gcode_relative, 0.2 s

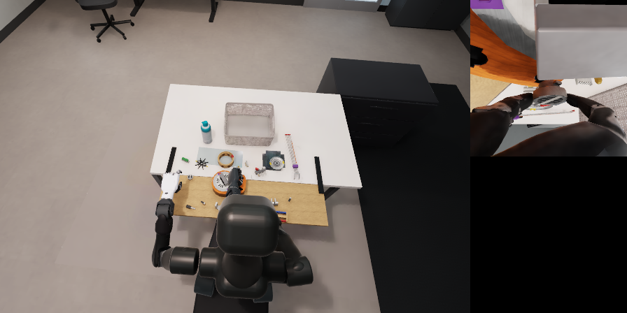R 507 25 78, 46 -49 -75, 78 62 8, 32, tips -17 92 168, -16 147 178, -33 104 137, -39 104 115, -53 104 115. L 416 343 174, 51 -41 -76, 83 -1 56, 47, tips 42 101 150, 42 172 146, 50 116 106, 63 116 91, 86 113 82. Camera -88 29 1286, 52 3 -86, 8 -100 2

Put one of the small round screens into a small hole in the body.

T1 G91 G1 X0.8 Y0.8 Z0.3 A0.6 B-1.6 C3.0 S16.9
T2 G91 G1 X0.0 Y0.0 Z0.0 A0.0 B0.0 C0.0 S52.6
